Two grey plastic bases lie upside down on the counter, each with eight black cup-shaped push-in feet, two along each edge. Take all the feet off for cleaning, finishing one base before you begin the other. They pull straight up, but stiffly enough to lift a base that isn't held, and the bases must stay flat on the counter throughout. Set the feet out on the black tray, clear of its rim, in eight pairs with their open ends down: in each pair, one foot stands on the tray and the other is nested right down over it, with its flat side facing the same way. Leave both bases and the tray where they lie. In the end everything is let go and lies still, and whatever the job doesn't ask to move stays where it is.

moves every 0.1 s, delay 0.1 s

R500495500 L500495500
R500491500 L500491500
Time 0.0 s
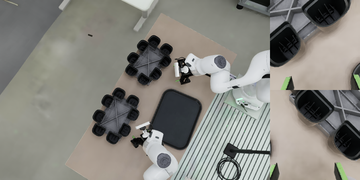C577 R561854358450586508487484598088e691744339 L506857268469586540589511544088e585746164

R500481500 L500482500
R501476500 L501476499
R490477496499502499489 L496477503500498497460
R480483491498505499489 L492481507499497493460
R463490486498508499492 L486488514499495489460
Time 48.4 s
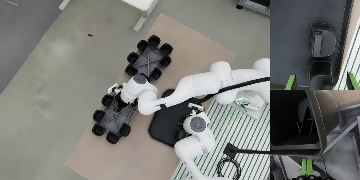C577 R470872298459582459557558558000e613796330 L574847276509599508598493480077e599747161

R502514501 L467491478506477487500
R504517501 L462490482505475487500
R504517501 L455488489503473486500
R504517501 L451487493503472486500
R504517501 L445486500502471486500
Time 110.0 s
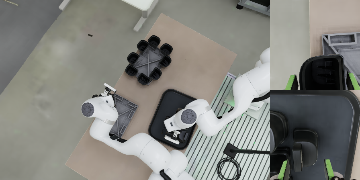C577 R558852281499600499409499541056e661749332 L457862318516594531588501453077e538788220

R482480506488517499460
R478483504486520500460
R472487504484524501464
R469491504482526501473
R464497505481527500482
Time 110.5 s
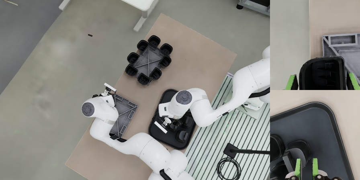C577 R547842283493597476430512570014e661748335 L457862318516594531588501453077e538789220

R461499505481527501491
R458501505482528501500
R456502504482528501500
R455505504482528501500
R453507505482528501500
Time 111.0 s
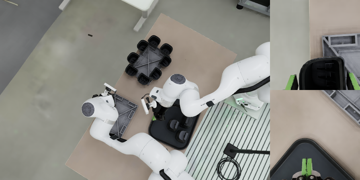C577 R525842287473584454473539588000e653752337 L458862318516594531588501453077e538789220

R453509505483529501500
R452508504483529501500
R453510503484530501500
R453511502485530501500
R455512501486531500500
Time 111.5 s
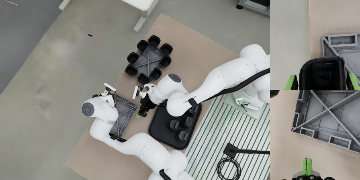C577 R498848291442568455523567571000e638762336 L457862318516594531588501453077e538789220

R456512501486531499500
R459514502488530498500
R461513502488530497500
R465514501490528496500
R468516501491526496500
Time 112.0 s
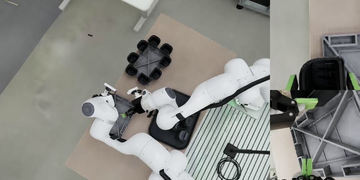C577 R479855292427563475554577535000e627775324 L457862318516594531588501453077e538789220

R475519502493522495500
R479521503495518496500
R489523503498509497500
R495525503
R499520502
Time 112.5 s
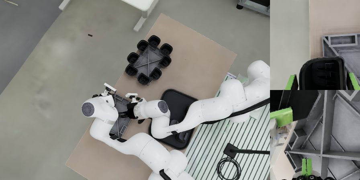C577 R470866292425566491565575511000e624791304 L457862318516594531588501453077e538789220

R499513500
R500508498
R500507499
R500508501
R502511501
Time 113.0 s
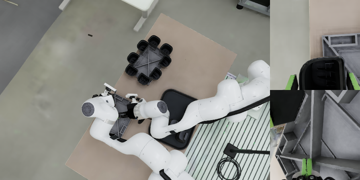C577 R470871293425565491565576511000e622794305 L457862318516594531588501453077e538789220

R504514501 L501500500500500500460
R505518501 L501500500500500500460
R505518501 L500500499500500500460
R505518501499500497500 L500500499500500500460
R505518501499499497500 L500501499500500500460
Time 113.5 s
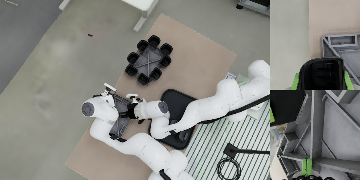C577 R470871293423563491563577510000e621794306 L458862318516594531588501453063e538789220

R505518501500499496500 L500501499500500500460
R505518501500499496500
R505518501500500496500
R505518501500500497500
R505518501500500497500
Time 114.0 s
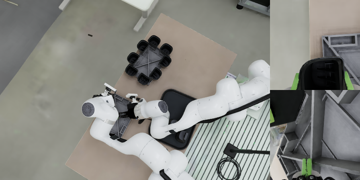C577 R470871293423563490563577510000e621794307 L458862318516594531588501453063e538788220

R506519501500500497500 L500499500
R506520501500500496500 L500497501
R506520501500500496500 L500494501
R506520501500500496500 L500492501
R506520501500500496500 L500490501
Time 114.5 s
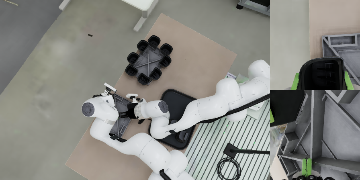C577 R470871293423563491562578510000e621794307 L458862318516594531588501453062e538788220

R506520501500500496500 L500488501
R506520502500500496500 L500486501
R506520502500500496500 L501485501
R506520501500499496500 L501479501
R506520501500499496500 L501475501
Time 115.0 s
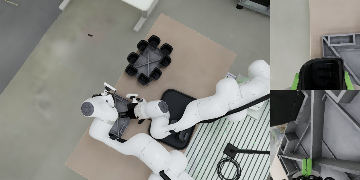C577 R470871293423563491562578510000e621794307 L458858318516594531588501453062e538788220

R503509501500500496500 L500471501
R500498500500500496500 L499469502
R500487500500500496500 L500468500503499496490
R500475500 L501470497507498493490
R508466503494501495540 L501477492513497489490
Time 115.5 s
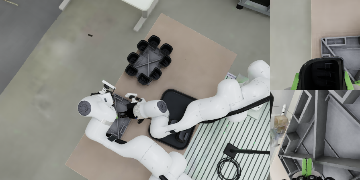C577 R469868293425565491565576510000e623792306 L458844317518593533589499454063e537786217

R515465507488503491540 L504479490515496487490
R522463513480503487540 L507481488519495485490
R525462514476503485540 L507483488521494483490
R528462516472502484540 L509486484524492482490
R529462516470502483540 L511486483525492481490
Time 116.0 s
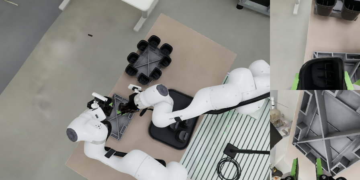C577 R479846299439573470579558480037e630773318 L460833309538566564591486461063e536774203

R529464515469501484533 L515487482526490481490
R528465516469501485524 L518487482526490481490
R526468513468501486516 L522487482527489481490
R524471511468501487507 L524486482528488481490
R518475509468500488500 L526486482527487482490
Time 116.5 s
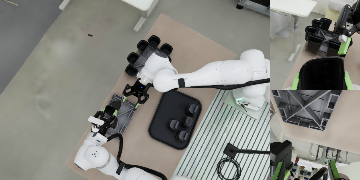C577 R491830306455562436588519456070e636763333 L469828300539520590590471467063e540764191

R515477507468500488500 L528485483526487483490
R511481503467499488500 L528483485524487484490
R507484501467499488500 L527484486523487484490
R502487497469499490500 L524486487521489486490
R500488494471500491500 L522487488519490488490
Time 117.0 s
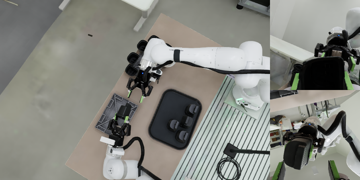C577 R498821310465525410586472458070e632766344 L484821292517470594585457471063e546758185

R497490487476500492500 L516489492515492491490
R495493483480499494500 L514490494511493493490
R491495476490499497500 L506493497506496496490
R489496472497500500500 L499495499502498499490
R490495473 L495497501
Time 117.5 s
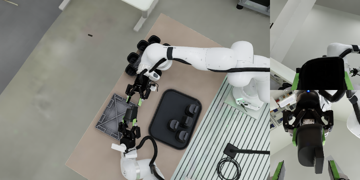C577 R495819302466499406582451471070e627772346 L492818288502451587582451471063e549756184

R492495477 L496498502
R495498488499500500460 L498499501
R496498493499499500460 L498499501
R498498496499499500460 L498499501
R499497497500500500460 L498499501
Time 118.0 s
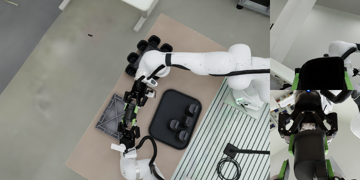C577 R492818293466499406582451471053e625773344 L491817288501451587583451472063e549756184

R500498499500500500460
R500498499500500500460 L502499501
R500499499500500500460 L502499501
R500499499500500500460 L502499501
L502499501
